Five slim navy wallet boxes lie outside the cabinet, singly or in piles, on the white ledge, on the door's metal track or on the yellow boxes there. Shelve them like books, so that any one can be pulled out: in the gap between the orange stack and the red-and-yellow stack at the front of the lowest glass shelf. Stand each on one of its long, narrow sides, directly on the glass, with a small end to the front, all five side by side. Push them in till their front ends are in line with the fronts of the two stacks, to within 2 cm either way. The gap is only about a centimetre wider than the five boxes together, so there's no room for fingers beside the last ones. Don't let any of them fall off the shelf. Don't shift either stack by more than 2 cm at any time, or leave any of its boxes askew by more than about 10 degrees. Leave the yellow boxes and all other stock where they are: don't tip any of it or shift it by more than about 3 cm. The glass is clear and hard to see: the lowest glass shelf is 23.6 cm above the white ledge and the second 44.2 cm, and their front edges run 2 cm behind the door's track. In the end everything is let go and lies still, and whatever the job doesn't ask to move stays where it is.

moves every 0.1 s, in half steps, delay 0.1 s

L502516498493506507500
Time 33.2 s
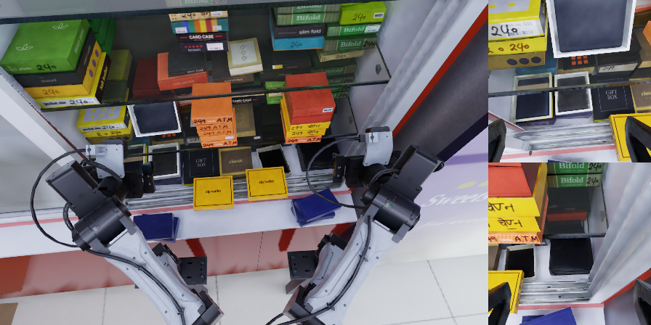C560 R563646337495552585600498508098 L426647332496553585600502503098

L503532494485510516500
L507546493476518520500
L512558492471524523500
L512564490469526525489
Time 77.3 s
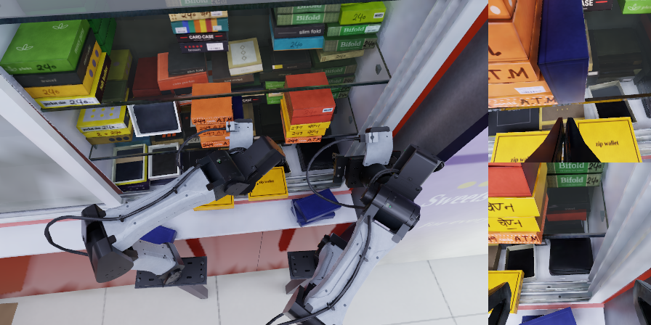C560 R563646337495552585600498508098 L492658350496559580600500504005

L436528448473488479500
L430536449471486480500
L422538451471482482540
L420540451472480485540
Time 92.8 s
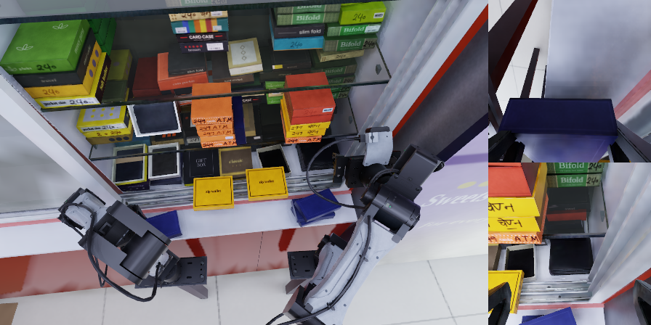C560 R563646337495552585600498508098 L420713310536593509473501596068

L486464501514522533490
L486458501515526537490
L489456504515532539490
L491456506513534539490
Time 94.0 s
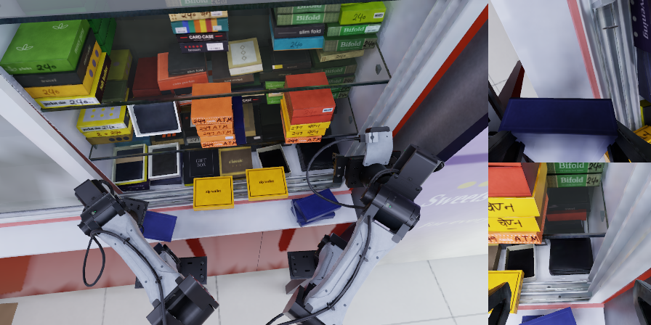C560 R563646337495552585600498508098 L420694311493596527521475594068

L495450540525538541490
L494448544527538542490
L495444550531538540490
L494442556535538541490
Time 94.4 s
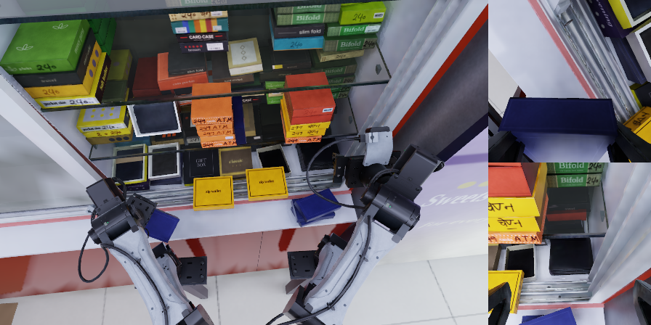C560 R563646337495552585600498508098 L423688313484591539547472584068

L497440560537538539490
L500438565539540540490
L504438568542540538490
L508438569542540536490
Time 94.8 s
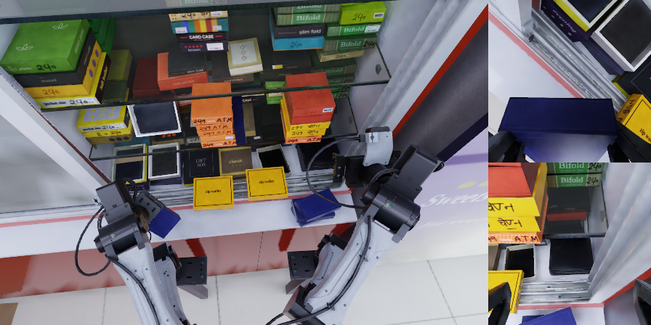C560 R563646337495552585600498508098 L426683317482583553567471568068

L514438570544540535490
L518444570543540532490
L523446571545540531490
L527442572545540531490
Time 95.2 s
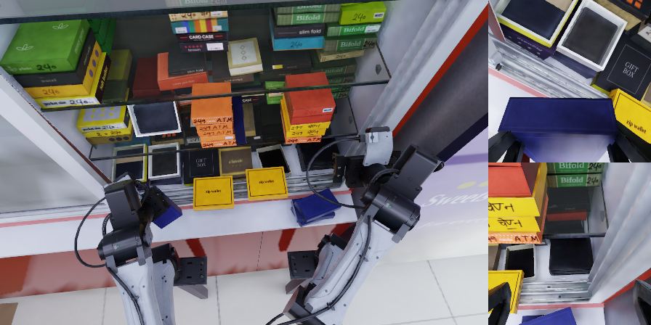C560 R563646337495552585600498508098 L431678323486572567584473547068

L534440571548540529490
L536436570550540527490
L540438568551540524490
L545436565553540522490
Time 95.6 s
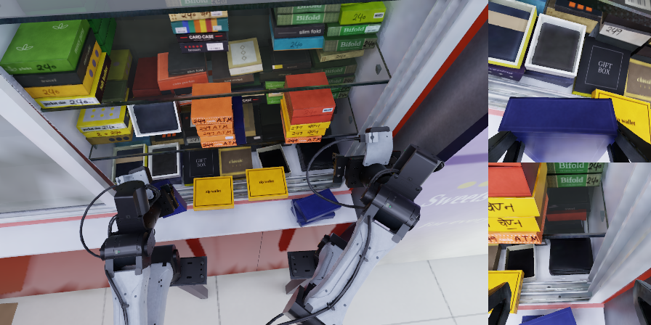C560 R563646337495552585600498508098 L437675328495562578595478523068

L556436563553544522490
L562434558553544520490
L567434555554544518490
L570434550556544516490
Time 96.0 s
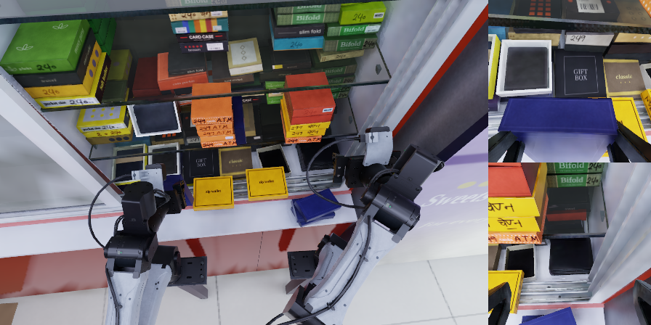C560 R563646337495552585600498508098 L446674333510552585599486497068

L571434544556542516490
L574432538556542514490
L577430533557542512490
L578430529557542510490
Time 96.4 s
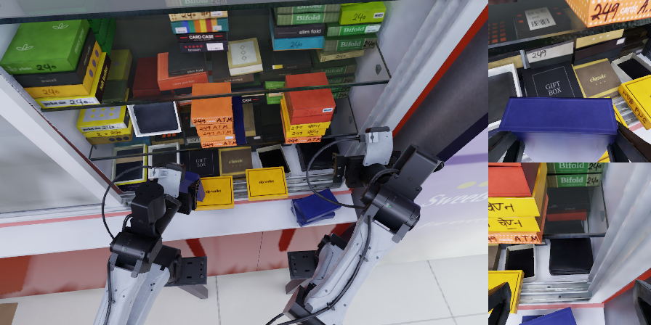C560 R563646337495552585600498508098 L455673335525544586597496474068

L580430521559542509490
L583430515559542509490
L584430507558542507490
L585428501558542507490
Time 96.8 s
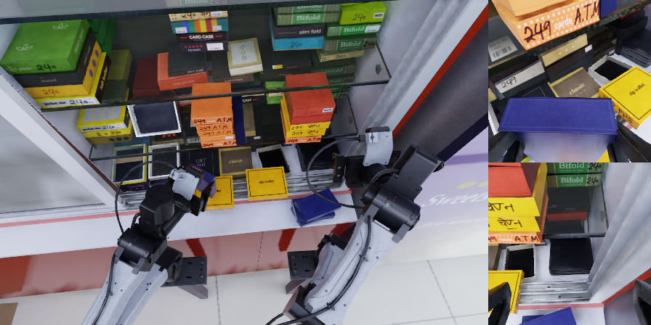C560 R563646337495552585600498508098 L468672336543534584586511451068

L582430497558542505490
L583434493556542506490
L582436487556542504490
L583434481556542504490
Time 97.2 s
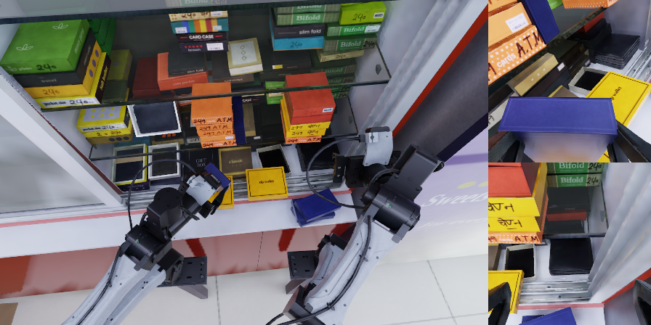C560 R563646337495552585600498508098 L479670333559526577572528436068

L581434478558540505490
L578432476558540503490
L574432475558538503490
L570430472558536503490
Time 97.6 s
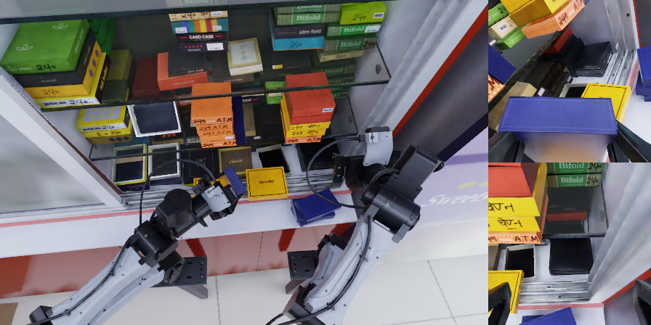C560 R563646337495552585600498508098 L489669330571521568555544429068

L566428472561536501490
L564426471563534501490
L559418476565530500490
L559414476567530500490
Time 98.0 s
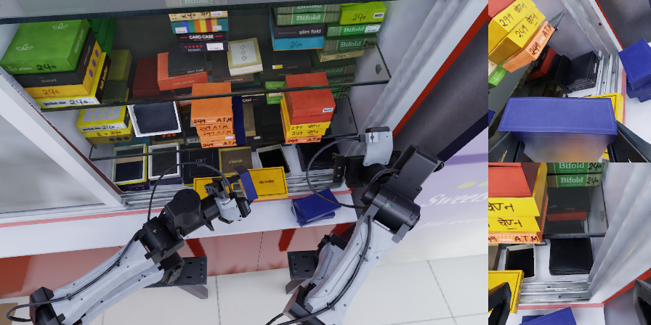C560 R563646337495552585600498508098 L499667325581518556533564431068

L556404482569526499490
L554394485570524495490
L551384489572522493490
L548384493572520493490
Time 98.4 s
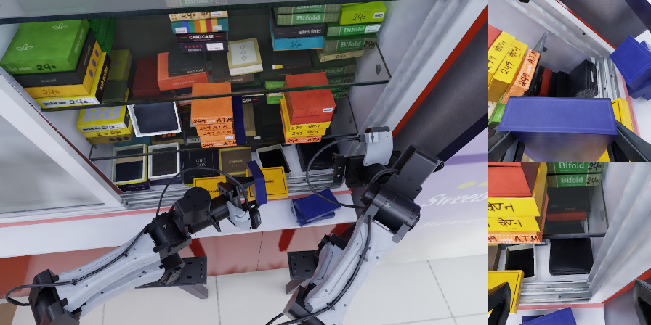C560 R563646337495552585600498508098 L506666323586518549515581444068

L545388496570518493490
L545390498570516493490
L543394500569514492490
L543396500569514492490
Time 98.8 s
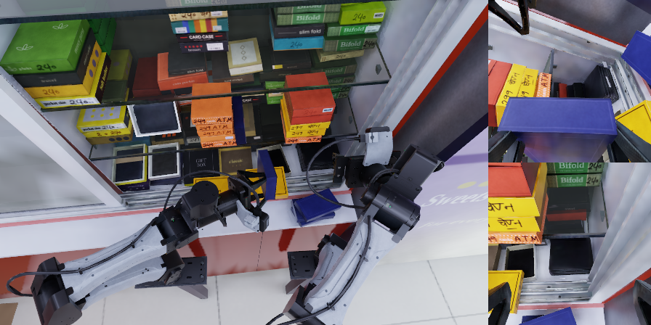C560 R563646337495552585600498508098 L512661324588516545502593464068

L536402501559512490490
L533408500551510487490
L529416499543508486490
L529422497541508485490
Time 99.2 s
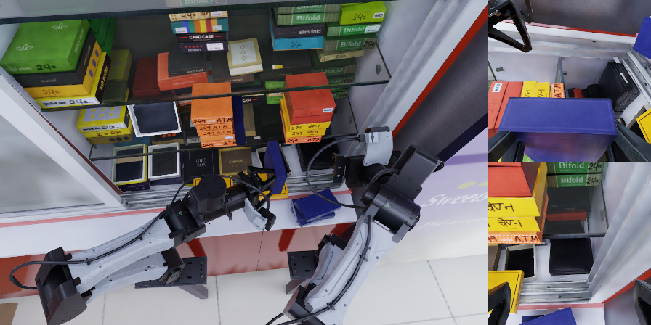C560 R563646337495552585600498508098 L516658325589515544493598482068

L523424498534508482490
L517424497526506478490
L511422496521506475490
L511422494519504473490
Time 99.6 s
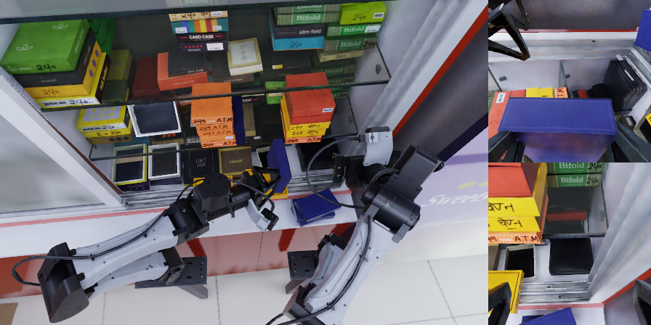C560 R563646337495552585600498508098 L518658326589515543488599491068

L511424494517504475490
L511426494517504475490
L509430498515504474490
L507440497514502478490
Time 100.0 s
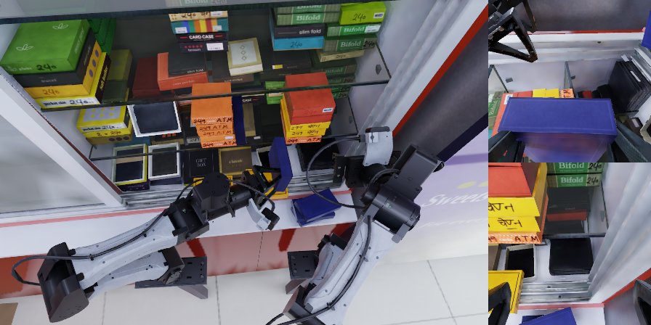C560 R563646337495552585600498508098 L519655325590512542490599494068

L504454499511502482490
L504466499509502485490
L502474500506500489490
L500484500503500494490
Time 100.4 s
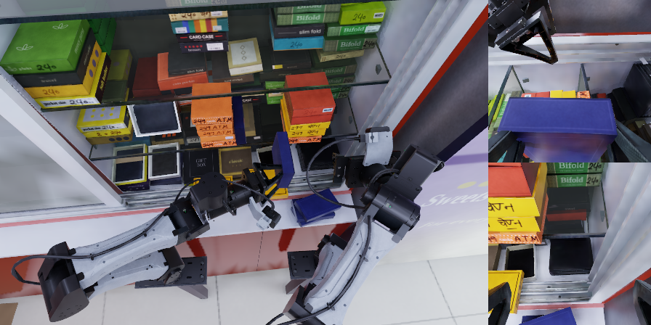C560 R563646337495552585600498508098 L520650325591503542497600498068

L500494500
hold
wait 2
L498496512500502498490
L498492524503504496490
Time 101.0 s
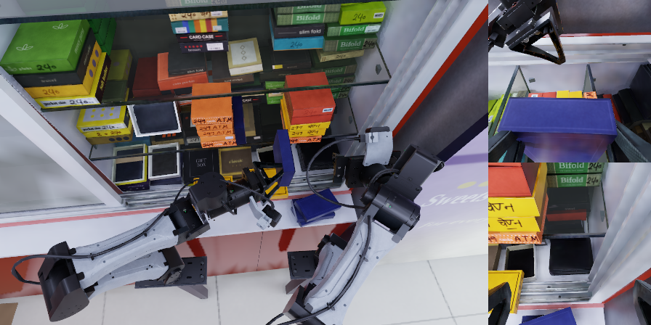C560 R563646337495552585600498508098 L520648325591501541499600500068

L499490551503504496490
L497490573503504496490
L499492583503504496490
L499496581505506497490
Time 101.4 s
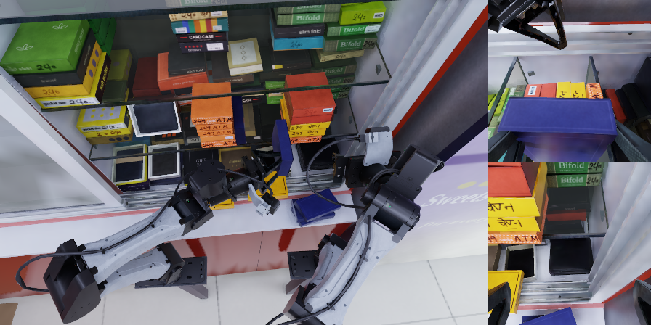C560 R563646337495552585600498508098 L520647332591500542500600500068

L502496557505508497490
L502504555502508498490
L503508562502506498490
L503508551
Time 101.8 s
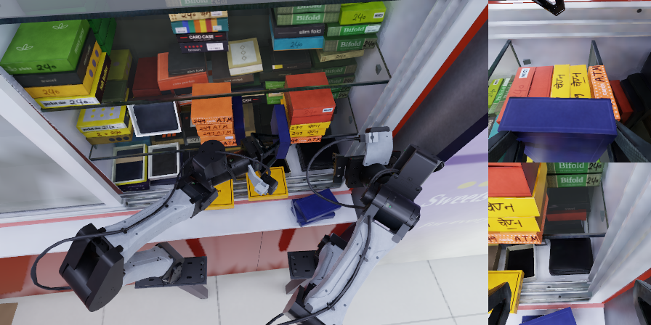C560 R563646337495552585600498508098 L520648346591499541500600500068

L502518547
L503522537500502500490
L504526533498500502490
L504532525
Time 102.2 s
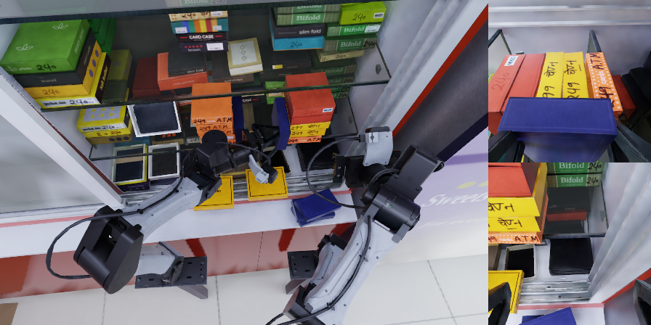C560 R563646337495552585600498508098 L521651354591500541500600500068

L500528510
L499526504
L498524502
L498528502495498503490
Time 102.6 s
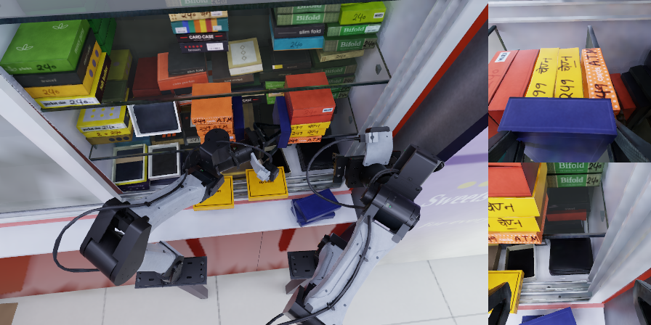C560 R563646337495552585600498508098 L522652356591498541501600502068

L496534501493498505531
L496536501491498506531
L493536503491498506521
L493538503491498506500
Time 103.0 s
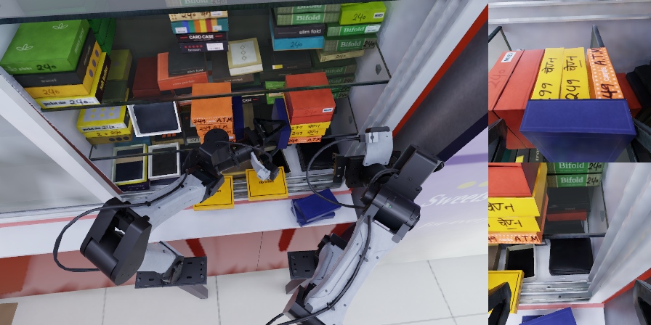C560 R563646337495552585600498508098 L522651356591497541502600503097

L504538476491516506500
L517532450493532507500
L521520429495546505500
L521516417495554505500
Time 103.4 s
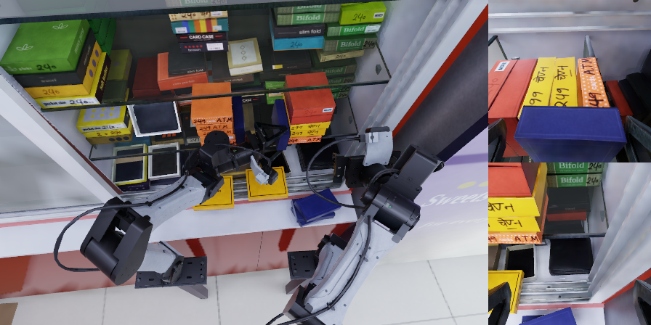C560 R563646337495552585600498508098 L522654354593499536501600501097

L510520443493528505500
L501524470493500505500
L494522489493478505492
L490508498495466503492
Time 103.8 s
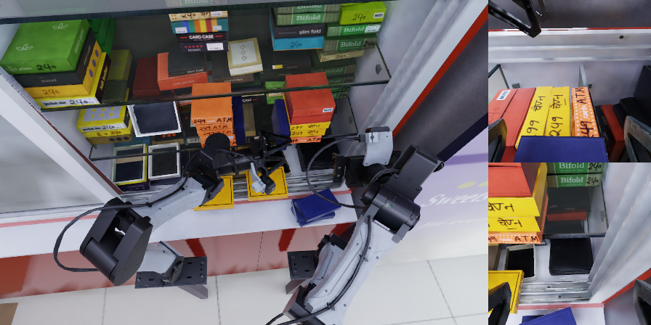C560 R563646337495552585600498508098 L525656345598500522500600500096

L484498509498458502484
L481502515495452503484
L480508519493450505484
L480510519493450505484
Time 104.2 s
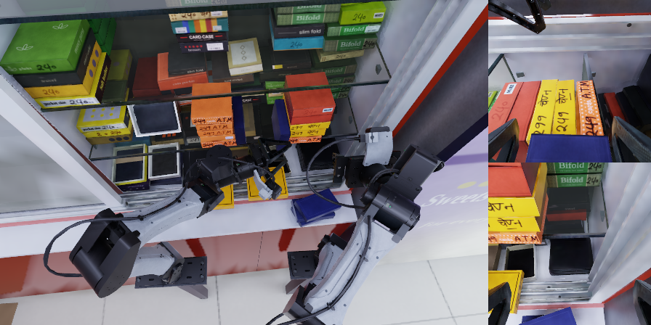C560 R563646337495552585600498508098 L524654344593498537501600502075

L484508532495464503484
L486506542495478503484
L491506539495488503484
L493504537497492504490
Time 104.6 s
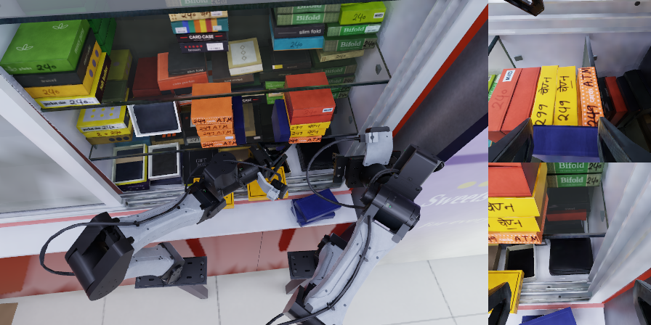C560 R563646337495552585600498508098 L524654346587499550501600501051

L497496530
L497494528
L497496528
L499492518
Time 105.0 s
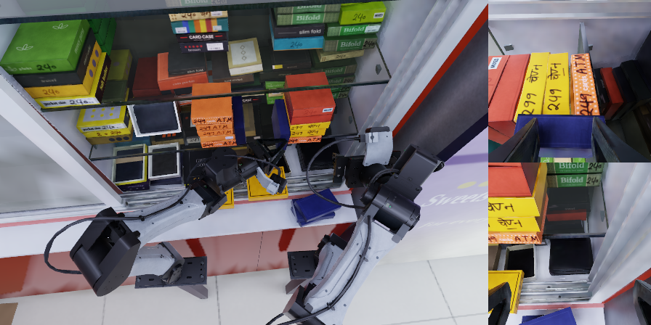C560 R563646337495552585600498508098 L523656350585501553499600500045

L498492520500498500500
L498492520
L498492522
L497492518
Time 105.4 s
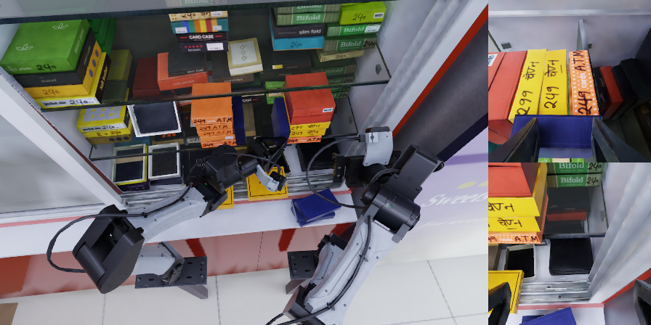C560 R563646337495552585600498508098 L523656352585501553499600499045

L498492512
L498490510
L498490510
L498490510
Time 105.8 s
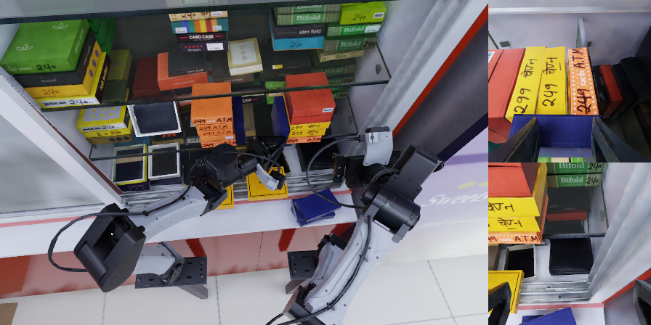C560 R563646337495552585600498508098 L523656353585501553499600499045

L499492508
L499496504
hold
hold
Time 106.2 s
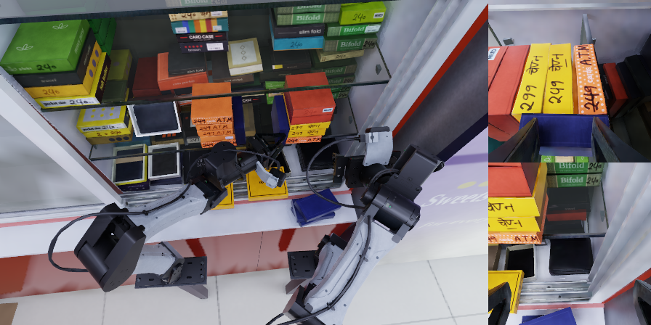C560 R563646337495552585600498508098 L522655354585500553500600500045

hold
hold
hold
hold
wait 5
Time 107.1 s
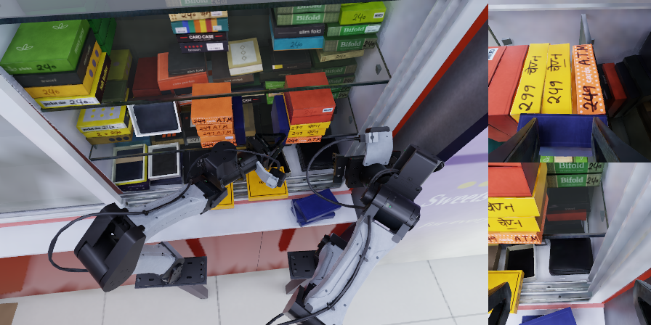C560 R563646337495552585600498508098 L522655354585501553499600500045

hold
R491514494493494495500 L498510487495498503500
R484528489484486487500 L498522475493496507500
R474540487479476482500 L474524473492494511500
R472548485473472479500 L452522475494490513500
R476556487472470477500 L426512482492484511500
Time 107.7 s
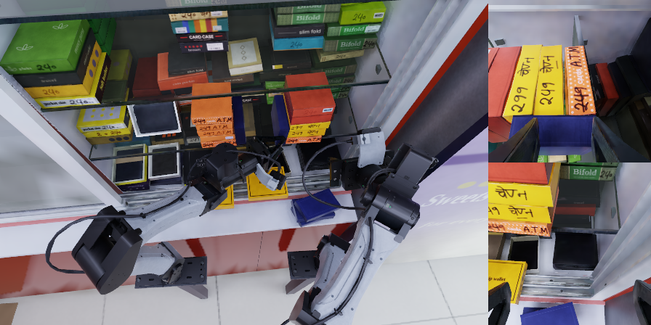C560 R560649336490557582598494517098 L521657352584505554496600497045

R477560490470468476500 L412502492490480508500
R483562491470468474500 L410492490487480502540
R485564491468468474500 L416486482485482495540
R493552493475478479500 L443500479483490495535
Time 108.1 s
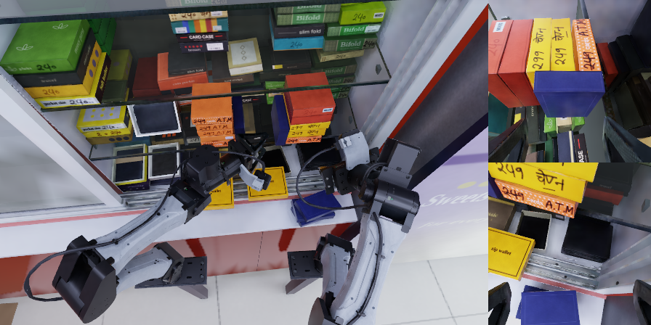C560 R555655335483568572593486535098 L508652351578506562496600496073

R493550493476478477500 L447500476479492492514
R494552491476476475500 L446498474478492488508
R494546491479478480500 L452494475480494488500
R496552489478476478500 L446482474481492482500
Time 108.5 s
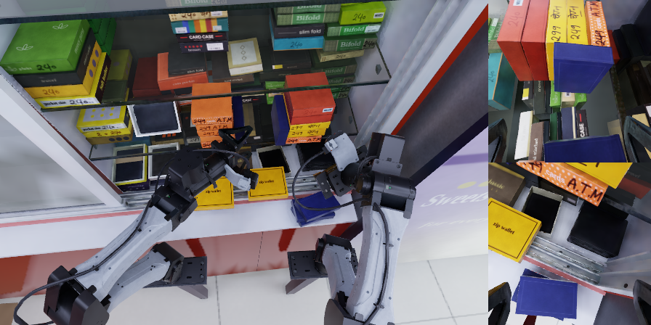C560 R552661336481576562585482549098 L498647348574505567502600490097

R494552489476474475500 L442480475477492480500
R492546488478476478500 L449482480479492482500
R494548487478476478500 L441474479480488478500
R497552485476474475500 L437472480480486476500
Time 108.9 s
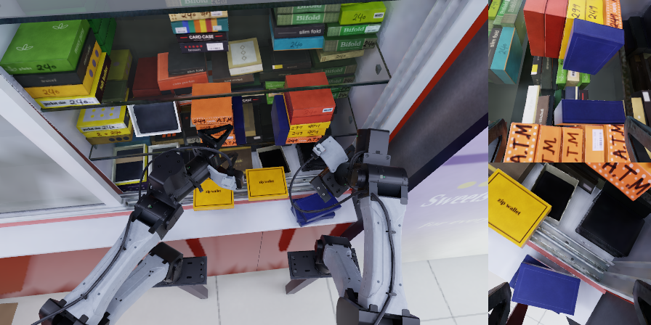C560 R550667336481583552576479562098 L488643346569504572512598484097

R497546485480476478500 L446482484481488480500
R497548483478474474500 L440484483480486478500
R497550481477470471500 L436486482478482478500
R499540482480476476500 L452496487479486482500
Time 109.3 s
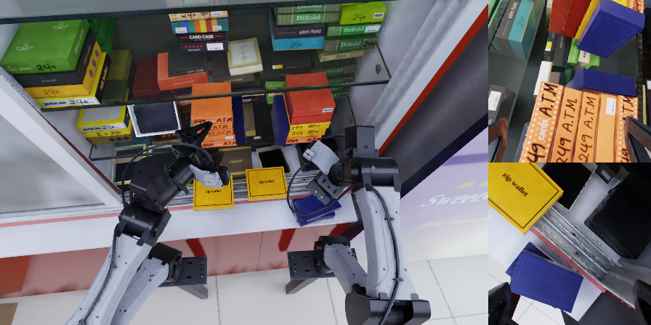C560 R549672336483588544566478571098 L479639345562502578522595480097

R500542480480474474500 L449496489477484480500
R500544478479470470500 L445502492474480477500
R495550471476464465500 L428502495471472472500
R499550471474462463500 L428498491471470470500
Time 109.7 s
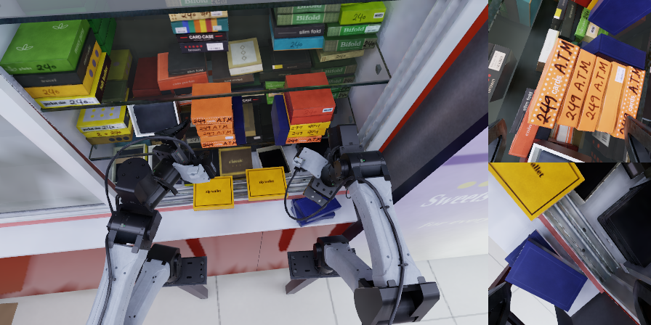C560 R546677335487593534552477582098 L468638345552506586533591474097

R504550468477462461500 L435502488471472468500
R506546467477462461500 L439508489469472468500
R508542465477460461500 L446512486469472468500
R508540467477460459500 L450514485470474466500
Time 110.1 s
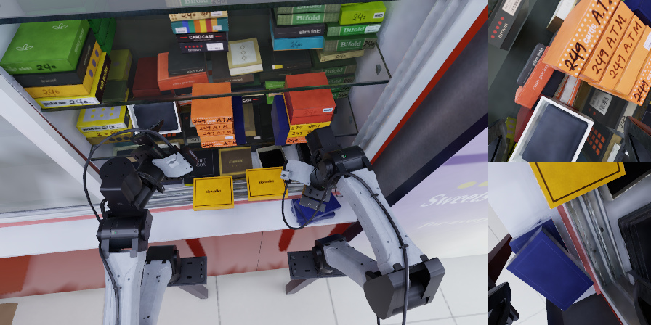C560 R543685332498597522527479594098 L453637345532512594553580471097

R510538465479460460500 L454516485470474466500
R512536466479458460500 L455520488470474464500
R517530464481460458500 L461524489470476464500
R518528467481458458500 L464526487472476462500
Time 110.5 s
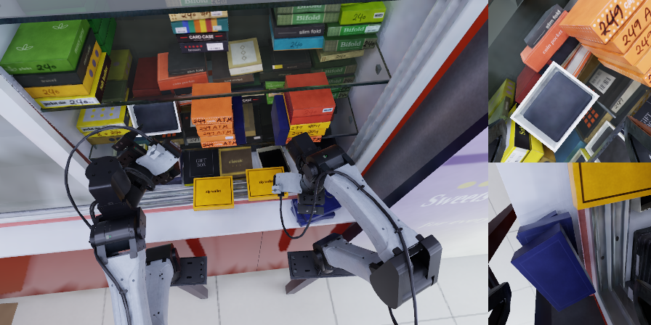C560 R541690329509598516504483599098 L444637344518521596569567473097

R518524467482458456500 L466526486472478462500
R522522467482458456500 L469524482474478463500
R520518469484458456500 L473524481477478461500
R520516471485458459500 L477524480477478461500
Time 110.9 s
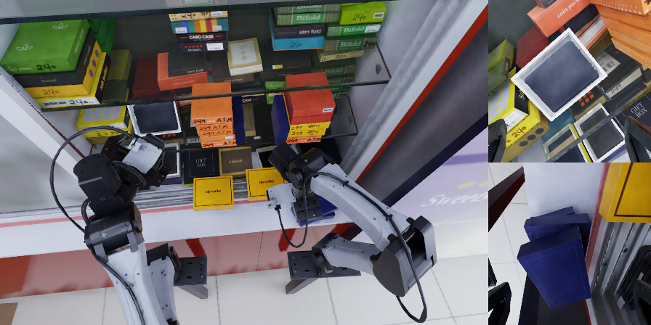C560 R539693327521597514480490597098 L436640342507531595583551478097

R521510475488470467500 L482526478479480461500
R526504480491484474500 L482524476479480461500
R529500485491492480500 L486526475481480460500
R527500485491496482500 L493526474481482460500
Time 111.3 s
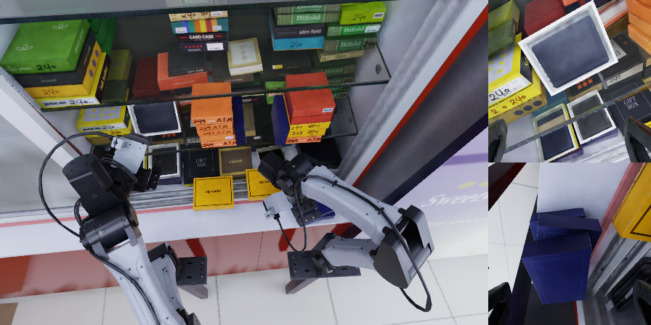C560 R538695325528595516466494594098 L430642339499540592593534486097

R528500483491496484500 L502520480487490469500
R526500482491496484500 L505518483489490472500
R523500484492496486500 L507516483491492474500
R516500489494498491500 L505512483491492474500
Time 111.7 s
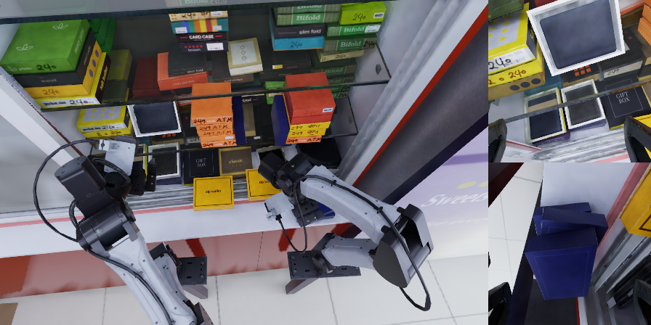C560 R539695324532594515465497594098 L428645336496547588598520494097

R509500494497498495500 L501510484492490476500
R503500496 L500508488492490476500
L500508488494490479500
L502506490495492481500
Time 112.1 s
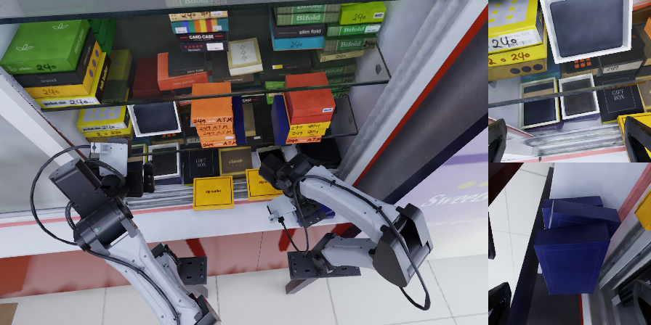C560 R541695323535593513464501593098 L426646333494551586600510501097

L505504493499496486500
L511504498500502490500
L510500500501504494500
L510500500501504496500
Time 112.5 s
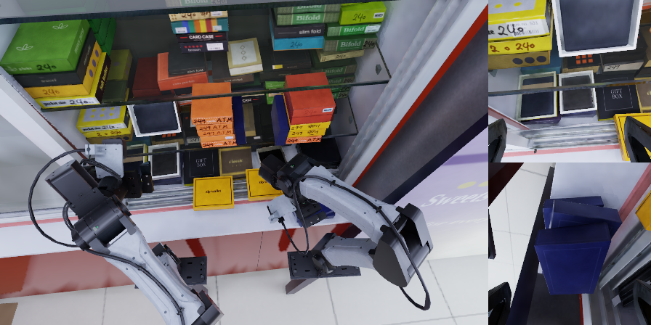C560 R541695323535593513464501593098 L425647332493553584600504505097

L510498500
L508498501
L506498501
L504498501
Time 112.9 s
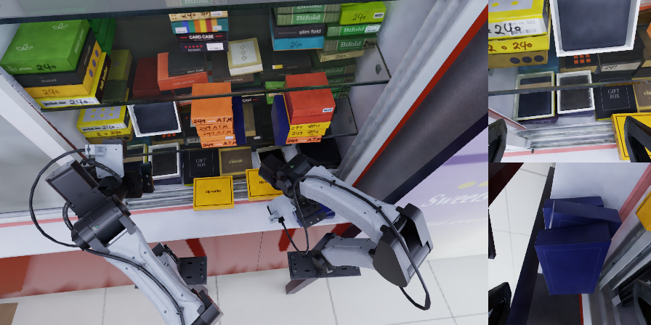C560 R541695323535593513464501593098 L426647332495553584600503505097

hold
hold
hold
R499524508502502502500
R500548512504502503500
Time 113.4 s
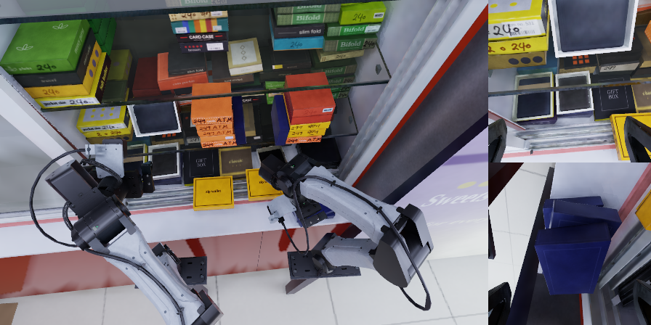C560 R541695323535593513464500593098 L426647332495553585600502504097

R504562511
R502564513504502503500
R497548514
R496534513504502503500
